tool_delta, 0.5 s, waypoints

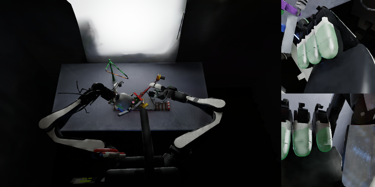R 102 1068 622, -51 -3 86, -21 -97 -15, 11, tips 31 84 66, 35 49 73, 15 70 -3, 30 67 -19, 44 66 -31. L -97 1001 444, -10 94 33, 91 22 -36, 84, tips 2 -131 86, 3 -23 91, 16 -80 19, 36 -79 13, 54 -79 7. Camera 1203, 2 89 46, 100 -2 0

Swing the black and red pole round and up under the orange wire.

R525505552490488504489t500500500i500500500 L500500500500500500505t500500500i500500500r500500500
